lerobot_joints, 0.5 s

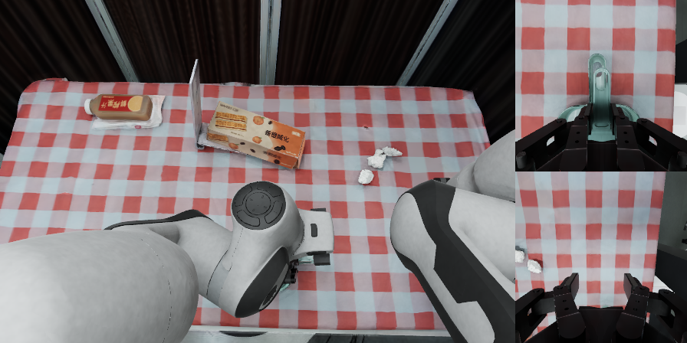R joints -10 -22 -6 -157 -3 136 30, 362 -352 202, 0 0 -100, -100 -4 0, 55. L joints -34 13 -14 -144 -19 165 14, 335 -126 83, 1 -22 -98, -100 -5 0, 20. Camera 176 -57 872, 40 1 -92, 4 -100 1
{"right_j1.pos": -9.7, "right_j2.pos": -21.6, "right_j3.pos": -6.3, "right_j4.pos": -157.3, "right_j5.pos": -3.4, "right_j6.pos": 135.7, "right_j7.pos": 29.9, "right_grip.pos": 65, "left_j1.pos": -33.5, "left_j2.pos": 13.3, "left_j3.pos": -14.4, "left_j4.pos": -143.5, "left_j5.pos": -19.4, "left_j6.pos": 165.2, "left_j7.pos": 13.7, "left_grip.pos": 24}

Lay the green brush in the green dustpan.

{"right_j1.pos": -9.7, "right_j2.pos": -21.6, "right_j3.pos": -6.3, "right_j4.pos": -157.3, "right_j5.pos": -3.4, "right_j6.pos": 135.8, "right_j7.pos": 29.9, "right_grip.pos": 65, "left_j1.pos": -34.3, "left_j2.pos": 18.1, "left_j3.pos": -14.0, "left_j4.pos": -140.9, "left_j5.pos": -19.2, "left_j6.pos": 168.0, "left_j7.pos": 12.8, "left_grip.pos": 0}
